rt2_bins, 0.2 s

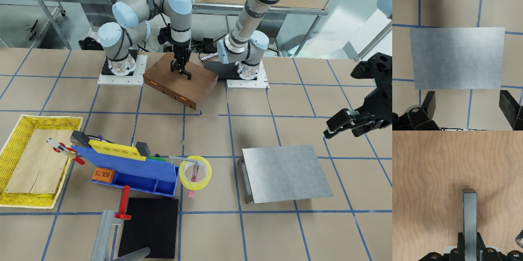R 190 -15 188, 0 0 -100, -84 54 0, 15. L 640 413 412, 0 0 -100, -8 100 0, 76. Camera 860 13 813, -48 5 -87, 1 100 5

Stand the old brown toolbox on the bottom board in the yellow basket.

0 135 123 128 128 129 125 254 128 128 128 128 128 128 34
